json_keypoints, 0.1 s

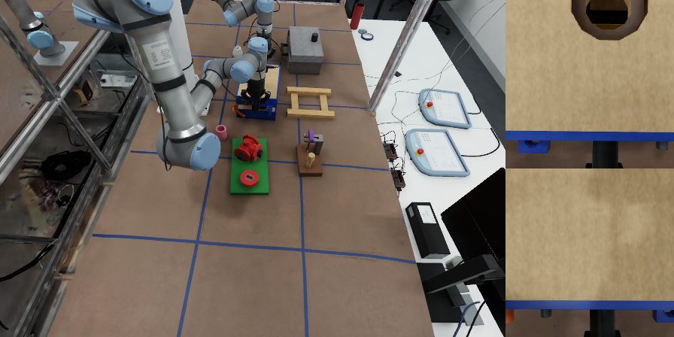R 381 -175 118, 0 0 -100, 100 -5 0, 22. L 400 185 118, -1 0 -100, -100 5 1, 22. Camera 421 -1147 986, -3 58 -82, 100 6 1
{"right": {"points": [381.3, -174.6, 238.5, 360.4, -173.8, 118.4, 402.5, -175.7, 118.5]}, "left": {"points": [401.1, 185.0, 238.4, 379.4, 186.1, 118.5, 421.5, 184.0, 118.2]}}

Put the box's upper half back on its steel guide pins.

{"right": {"points": [381.3, -174.6, 231.3, 371.4, -174.3, 111.2, 391.5, -175.3, 111.3]}, "left": {"points": [401.2, 185.2, 231.1, 390.4, 185.5, 111.2, 410.5, 184.6, 111.1]}}
